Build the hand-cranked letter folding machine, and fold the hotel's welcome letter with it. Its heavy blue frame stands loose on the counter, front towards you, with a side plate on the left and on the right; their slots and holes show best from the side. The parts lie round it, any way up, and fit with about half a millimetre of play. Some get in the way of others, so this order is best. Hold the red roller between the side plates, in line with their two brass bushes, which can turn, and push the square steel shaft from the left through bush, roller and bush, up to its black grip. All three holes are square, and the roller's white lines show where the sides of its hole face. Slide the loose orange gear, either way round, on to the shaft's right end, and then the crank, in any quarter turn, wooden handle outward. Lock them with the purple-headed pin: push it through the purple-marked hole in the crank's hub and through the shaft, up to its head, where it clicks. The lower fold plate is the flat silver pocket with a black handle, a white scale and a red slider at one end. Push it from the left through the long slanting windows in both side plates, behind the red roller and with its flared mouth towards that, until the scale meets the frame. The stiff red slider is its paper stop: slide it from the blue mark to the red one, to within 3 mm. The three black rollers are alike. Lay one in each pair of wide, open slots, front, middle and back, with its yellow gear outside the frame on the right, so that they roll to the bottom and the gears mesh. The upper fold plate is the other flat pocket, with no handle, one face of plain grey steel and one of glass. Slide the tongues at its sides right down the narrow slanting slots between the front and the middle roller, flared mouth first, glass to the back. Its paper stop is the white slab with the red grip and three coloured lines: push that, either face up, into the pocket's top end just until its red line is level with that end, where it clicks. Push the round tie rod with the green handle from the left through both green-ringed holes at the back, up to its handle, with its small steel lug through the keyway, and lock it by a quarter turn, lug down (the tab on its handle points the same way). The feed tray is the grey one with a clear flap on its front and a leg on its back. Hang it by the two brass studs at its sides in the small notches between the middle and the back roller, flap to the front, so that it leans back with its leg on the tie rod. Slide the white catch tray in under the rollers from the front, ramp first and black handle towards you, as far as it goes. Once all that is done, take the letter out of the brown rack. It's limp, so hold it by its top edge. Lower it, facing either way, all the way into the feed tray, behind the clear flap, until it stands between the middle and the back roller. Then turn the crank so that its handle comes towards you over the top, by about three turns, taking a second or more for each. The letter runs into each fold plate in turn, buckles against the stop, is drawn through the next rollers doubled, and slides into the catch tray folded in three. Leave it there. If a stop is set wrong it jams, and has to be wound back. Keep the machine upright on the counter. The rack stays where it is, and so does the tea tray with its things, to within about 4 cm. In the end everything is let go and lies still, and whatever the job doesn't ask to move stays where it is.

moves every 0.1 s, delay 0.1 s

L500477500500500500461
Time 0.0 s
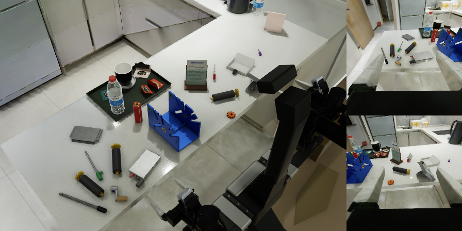C549 R614728488436503577577504564099 L493729369432506573573499569099

L500454500500500500461
L496448511499503500475
L492458522497505500494
L488486530495507498500
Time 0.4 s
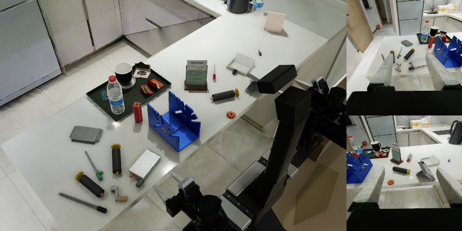C549 R614728488436503577577504564099 L493712374436507577577501564060

L484504532494506498500
L485515533494506498500
L489515520496502498500
L501513531496511498500
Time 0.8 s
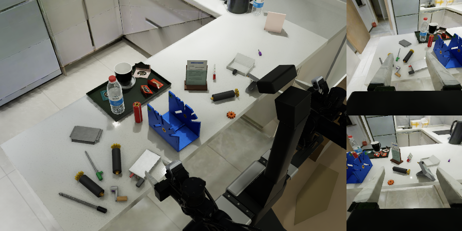C549 R614728488436503577577504564099 L486713383439512579580504561060

L497513535496512498500
L487517534494508498500
L489514519495503498500
L490514521495504498500
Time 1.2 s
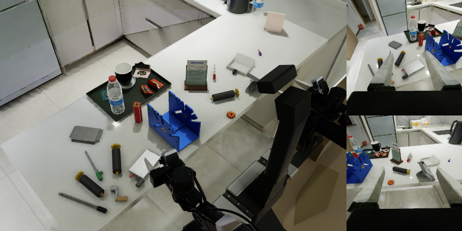C549 R614728488436503577577504564099 L485716395451516586587506549060

L490512528496507499500
L487517534495508498500
L491514520496504498500
L491513520496505498500
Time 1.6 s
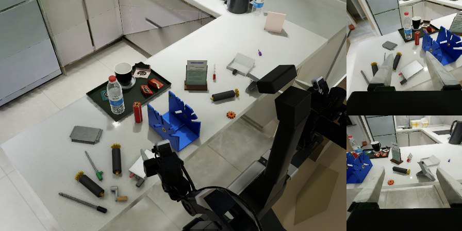C549 R614728488436503577577504564099 L481721406459521589591507540060

L490511527497507499500
L486515534496508498500
L491510522497505499500
L490509522498504499500
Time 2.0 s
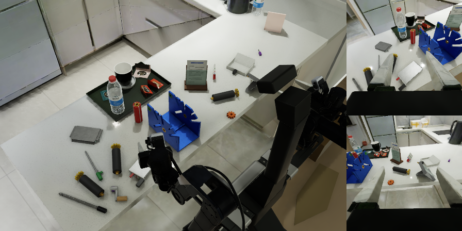C549 R614728488436503577577504564099 L478725415468525591595508531060

L489508528498507500500
L487514535497509499500
L490510522498505499500
L490509522498505499500
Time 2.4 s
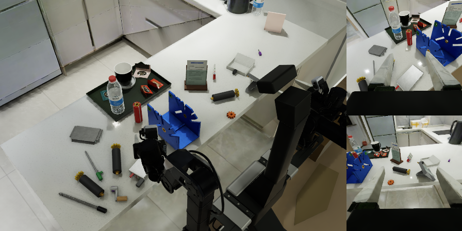C549 R614728488436503577577504564099 L475729425477528593597508521060

L489508528498507499500
L485512535497508498500
L490511522498505499500
L490509522499505499500
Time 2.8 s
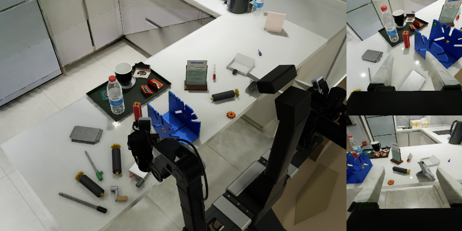C549 R614728488436503577577504564099 L470732437487530594599508511060

L490510528499507499500
L486513535498508499500
L491511522498505498500
L491509523499505498500
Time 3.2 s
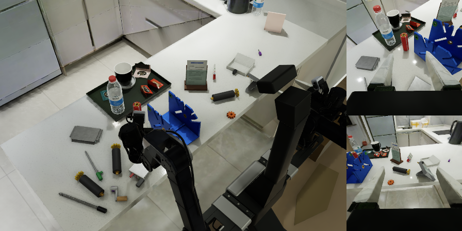C549 R614728488436503577577504564099 L467735446495532595600507503060

L491509529499508499500
L487513535499508499500
L492511522499505498500
L493509523499506499500
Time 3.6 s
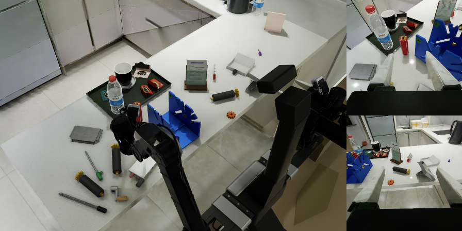C549 R614728488436503577577504564099 L463740457505533594600505493060

L492509529499508499500
L488512536499508498500
L493511524499505498500
L493510524500506498500
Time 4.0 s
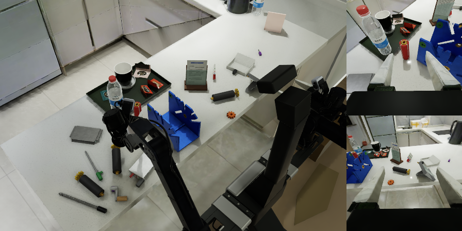C549 R614728488436503577577504564099 L459743467514534593599504484060

L492510529500508498500
L489511533500507499500
L493511523499505499500
L498513513500503499500
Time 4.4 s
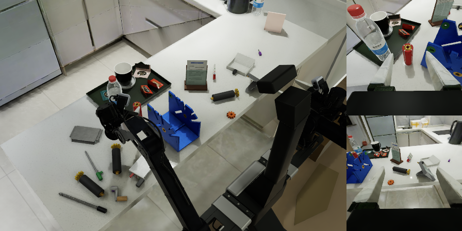C549 R614728488436503577577504564099 L456746476523534591597502475060

L500516507
L500517505
L501517505499502499500
L501513504
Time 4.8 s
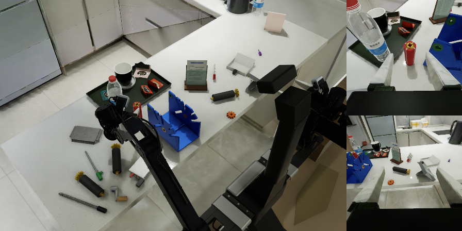C549 R614728488436503577577504564099 L455752478525534591596501473060

L501509504
L501509503
L501510503
L502509503
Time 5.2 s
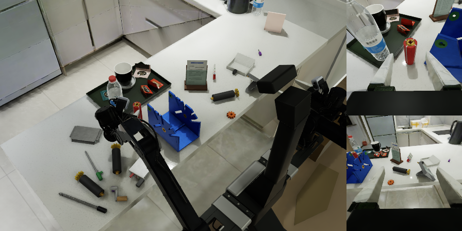C549 R614728488436503577577504564099 L455755479526534590596501472060

L502508503
L502505502
L502503502
L502502502
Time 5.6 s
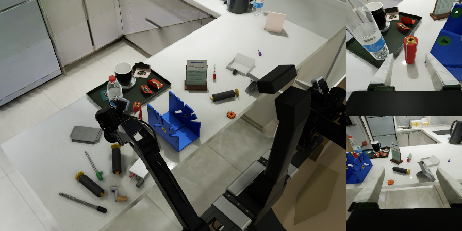C549 R614728488436503577577504564099 L455757479526534590596501472060

L502502501
L502502501
L502502501
L501502501
hold
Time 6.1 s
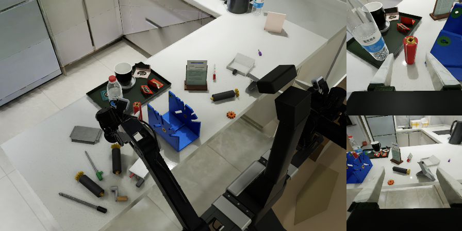C549 R614728488436503577577504564099 L455758480526534590596501472060

hold
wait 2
L505509511500502500500
L508517519500503500500
L510521521500503499500
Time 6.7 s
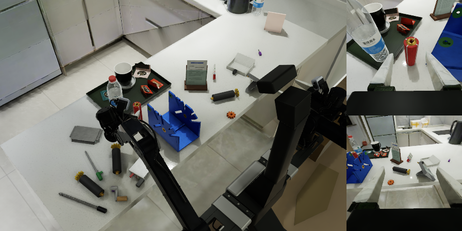C549 R614728488436503577577504564099 L456759482527533590596502471060

L509519518499503499500
L505513514
L503508512
L503506510
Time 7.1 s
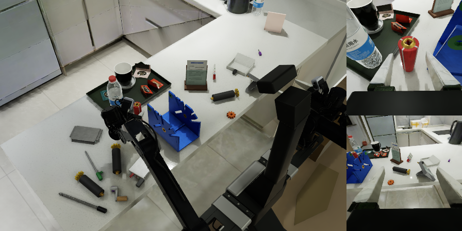C549 R614728488436503577577504564099 L459766489531533589594501467060

L502503507
L501504505
L501503506
L501503506
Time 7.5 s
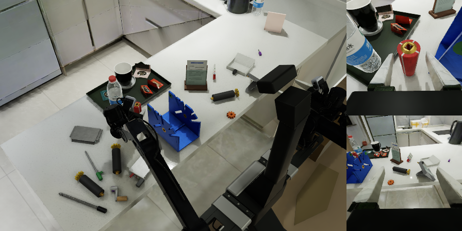C549 R614728488436503577577504564099 L460767492531533589594501467060

L502503507
L502504507
L501503504
L501502501
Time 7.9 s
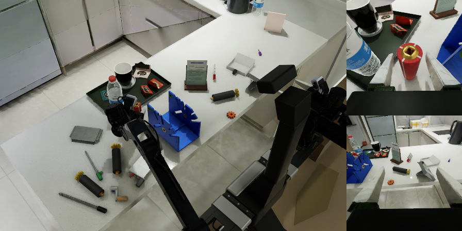C549 R614728488436503577577504564099 L461768494531533589594501467060

hold
hold
hold
L499500500500500500462
L499499500500500500462
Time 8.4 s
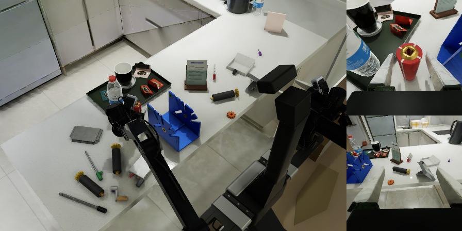C549 R614728488436503577577504564099 L461768494531533589594501467045

L499500500500500500477
L499500500500500500487
L499500500500500500487
L499500500500500500487
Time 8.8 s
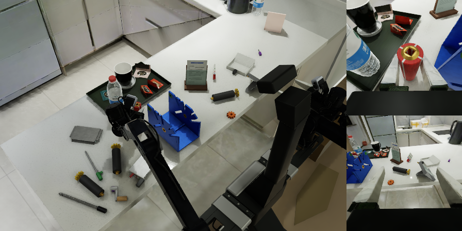C549 R614728488436503577577504564099 L461768494531533589594501467036

hold
hold
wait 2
R492480509498500499460 L500478500
R483460519496500497460 L501455500
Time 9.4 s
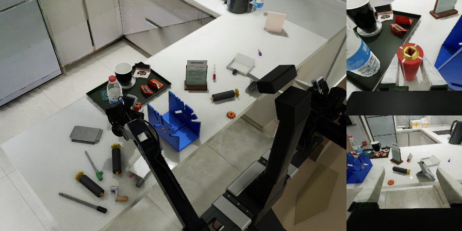C549 R614727489436504577577504564092 L461768494531534589594500467036

R478448525495500496475 L500436501500500499490
R478447525495500496494 L498425503502499498490
R478447524495500496500 L501428502501499497490
R478448525495500496500 L505436500500499496490
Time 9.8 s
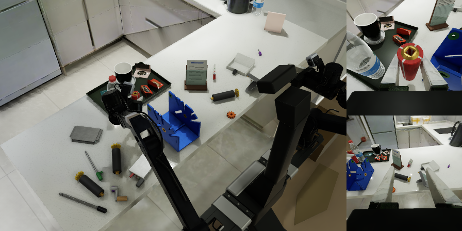C549 R606709497436512576577504564060 L461748494531535588595495468036

R468457521494495497500 L519444496498498494490
R460465519494493498500 L532447493498498492490
R458482511495491498500 L536455491498499493490
R458495504496489498500 L531465490498499494490
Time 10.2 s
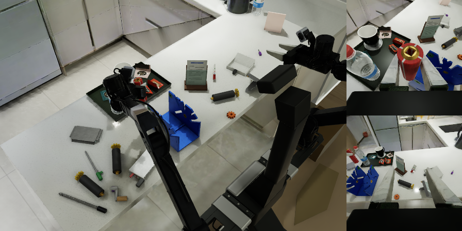C549 R594693505433519571573506568060 L468728492532535588595484472036

R460502501497489499500 L525473489497499494490
R473500500498493500500 L517483492498499496490
R473502498498493499500 L518482490499499497490
R467502495498492499500 L522479487498499495490
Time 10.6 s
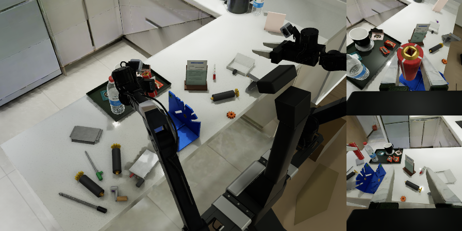C549 R580694506424524561564507576060 L477719488533536587593475475036

R461503494498491500500 L526473485498499494490
R472505496498493499500 L519477490500499497490
R474505494498493499500 L519480488500499497490
R469505491498492499500 L521481484498499495490
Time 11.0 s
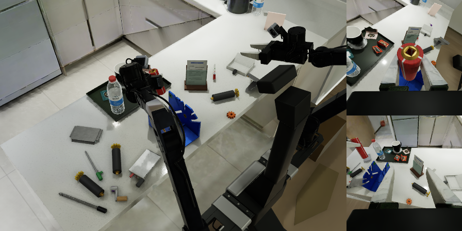C549 R569695504420526553557509582060 L484711484534536587592469477036

R462505488498491500500 L526480481497499494490
R473507492498494499500 L519481487499499497490
R475507490498494499500 L519481485500500497490
R471507486498493499500 L520483481498498494490
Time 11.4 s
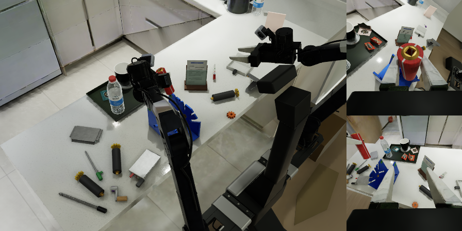C549 R558698500415529545549510587060 L492705478535537586590462480036

R465507483498491499500 L524482477497498494490
R475509488498494499500 L519484483499500497490
R477509487499495499500 L513498488500500497490
R473509482499493499500 L509514491499499495490
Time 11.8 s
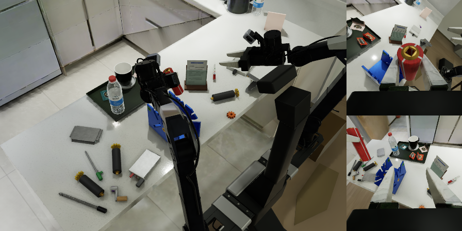C549 R547701495412531536541512590060 L499699471536536586588455483036

R469511479498492499500 L510525490497499495490
R478511486498495499500 L508517492498499497490
R479510484499494499500 L505518495499499498490
R476510479499493499500 L502524499500499498490
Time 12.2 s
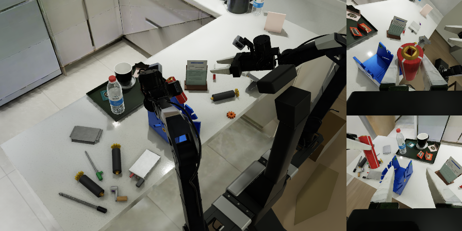C549 R537705489410533528533513593060 L501708469536537586585449486036

R472511475499492499500 L502535499499499497490
R480512482499495499500 L501528499498500497490
R482512481499495499500 L501514498
R479513477498494499500
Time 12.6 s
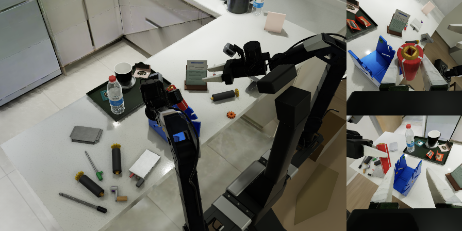C549 R529709481408534520526514596060 L502719468537539585584446488036

R477513474498493499500 L500494500
R483512481499495499500 L500495500
R487509483499496499500 L500496500
R488508484499496500500 L500496500
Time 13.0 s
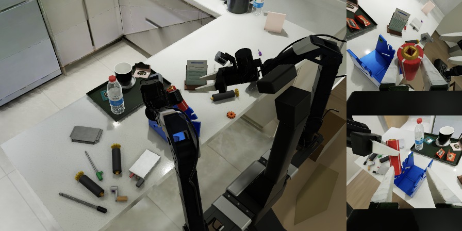C549 R522714474408536513520515597060 L502719468537538585584446488036

R489506484500496500500 L500497500
R491508487500497499500
R492506489499497499500
R494503492
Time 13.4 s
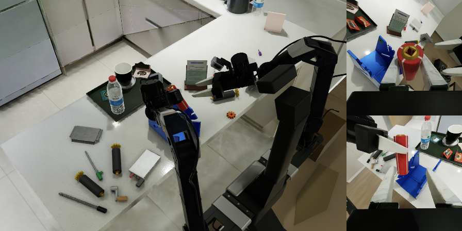C549 R519716468407537509515516598060 L502718468537538585584446487036

R495503493
R495503493500498500500
R495504493
R495503493
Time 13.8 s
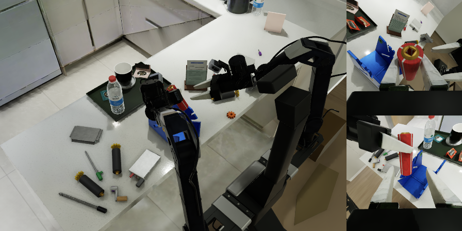C549 R517717466407537506513516598060 L502718468537538585584446487036

R496502494
R497500497
hold
hold
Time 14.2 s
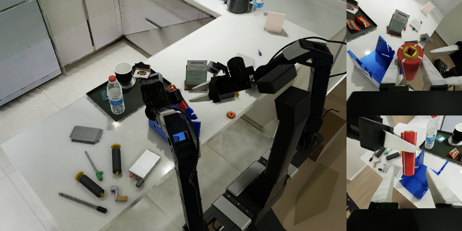C549 R516718464407537506512516598060 L502718468537538585584446487036

hold
hold
R488505500
R479508500
R477511501
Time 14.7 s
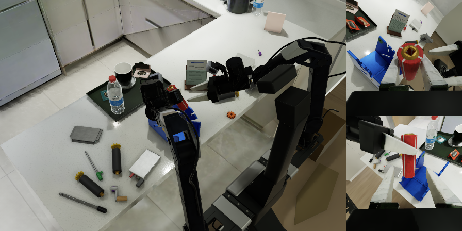C549 R514718465407537506512516598060 L502718468537538585584446487036

R481508501
R485504502
R491501501
R493501501
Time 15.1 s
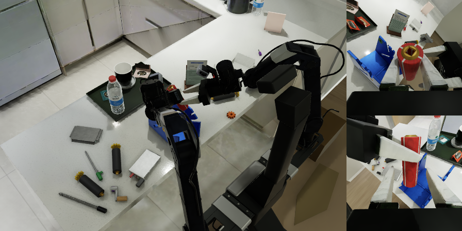C549 R507721464407537506513516598060 L502718468537538585584446487036

R492501501
R492503501
R492504501
R493503501
